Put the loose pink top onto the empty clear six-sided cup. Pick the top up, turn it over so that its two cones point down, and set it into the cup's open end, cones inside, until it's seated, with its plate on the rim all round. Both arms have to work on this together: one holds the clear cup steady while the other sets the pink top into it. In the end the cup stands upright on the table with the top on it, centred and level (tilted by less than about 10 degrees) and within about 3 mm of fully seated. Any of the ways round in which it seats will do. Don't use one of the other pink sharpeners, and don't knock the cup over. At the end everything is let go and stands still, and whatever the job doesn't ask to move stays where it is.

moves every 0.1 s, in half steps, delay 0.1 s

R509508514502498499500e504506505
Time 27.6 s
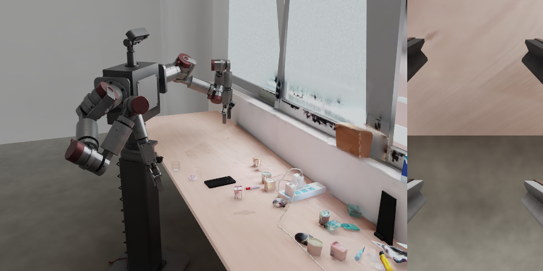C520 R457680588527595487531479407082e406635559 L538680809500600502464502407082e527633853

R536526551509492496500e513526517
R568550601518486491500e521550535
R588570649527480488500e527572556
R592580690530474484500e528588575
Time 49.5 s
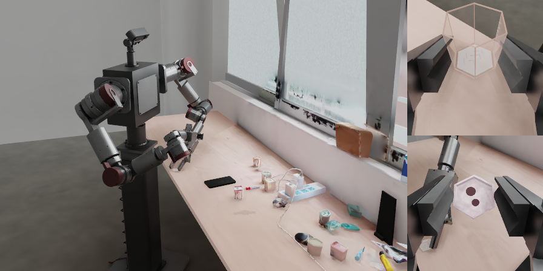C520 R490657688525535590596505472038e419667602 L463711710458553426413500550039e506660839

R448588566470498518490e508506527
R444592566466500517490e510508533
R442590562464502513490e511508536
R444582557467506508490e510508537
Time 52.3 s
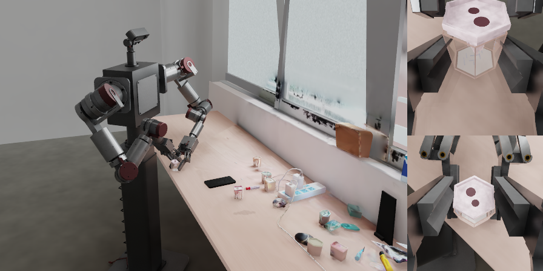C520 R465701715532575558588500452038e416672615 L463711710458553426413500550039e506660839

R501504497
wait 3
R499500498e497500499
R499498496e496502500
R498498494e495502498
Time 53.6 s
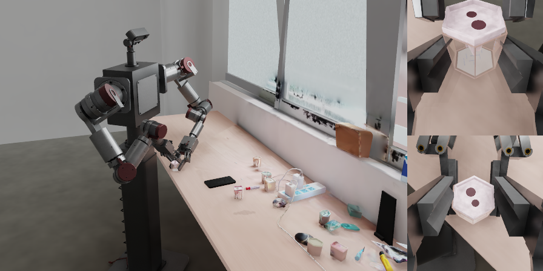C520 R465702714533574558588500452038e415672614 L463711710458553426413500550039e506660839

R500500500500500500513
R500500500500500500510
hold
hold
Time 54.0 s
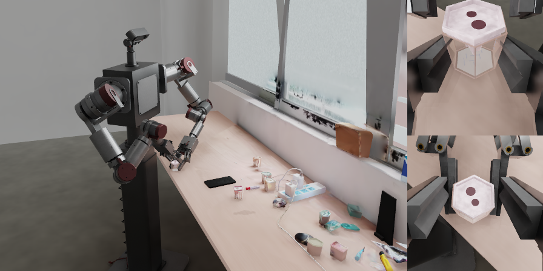C520 R465702714532575558588500452048e415672613 L463711710458553426413500550039e506660839

hold
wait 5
R500492500 L500500500500500500518
R500484500 L500500500500500500519
R500476500 L500500500500500500514
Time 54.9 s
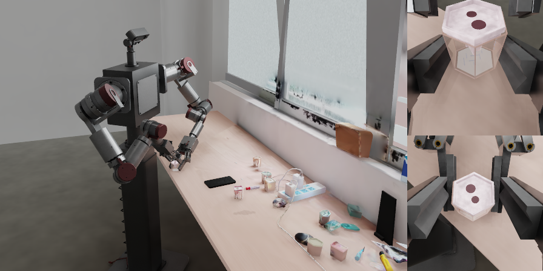C520 R464702714532575557588499452048e415672614 L463711710458553426413500550048e506660839

R501472502
R501470502
R500476500
R499476498 L501494504
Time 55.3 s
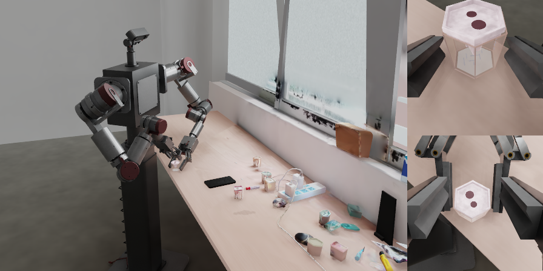C520 R464697713532575557587499451048e418671616 L463711710458553426413500550056e506660839

R497474497 L505490507
R497470497 L506490511
R499470496 L508490510
R499480498 L505494507
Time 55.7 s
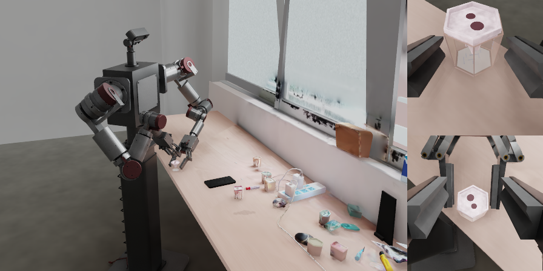C520 R464691712532575557587499451048e422670618 L463709712458553426413500550056e507659841

R495468491e510496515 L511478517
R492450484e523490521 L518462532
R489446481 L525456538
R488450479 L525456540
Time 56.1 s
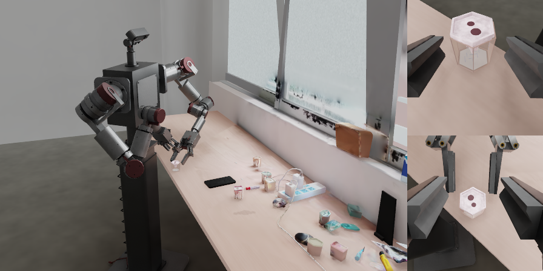C520 R463684710532575557587500451048e425668621 L466704716457552426413500550056e509657845

R493470488 L515474524
R499488498 L507494508
hold
hold
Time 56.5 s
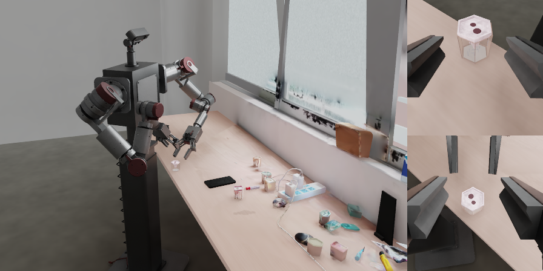C520 R461679708532575558587499451048e429666623 L469700721458553426413500549056e511653850

hold
hold
hold
hold
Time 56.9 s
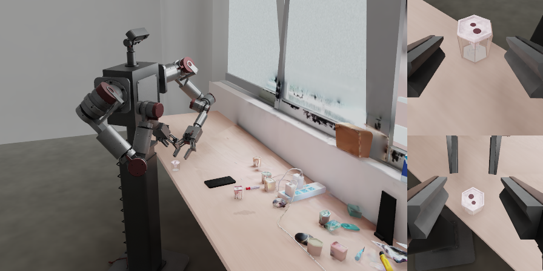C520 R461679708532575558587499452048e429666623 L469700721458553426413500549056e511653850

hold
hold
hold
hold
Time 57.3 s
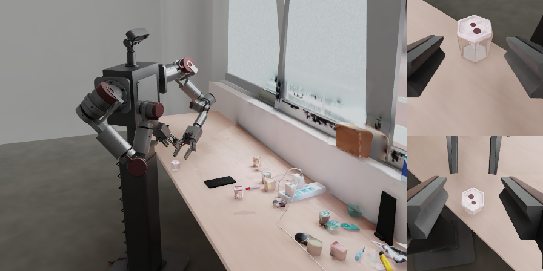C520 R461679708532575558587499452048e429666623 L469700721458553426413500549056e511653850

hold
hold
hold
hold
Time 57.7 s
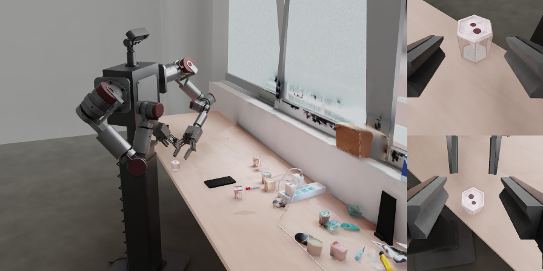C520 R461679708532575558587499452048e429666623 L469700721458553426413500549056e511653850

done
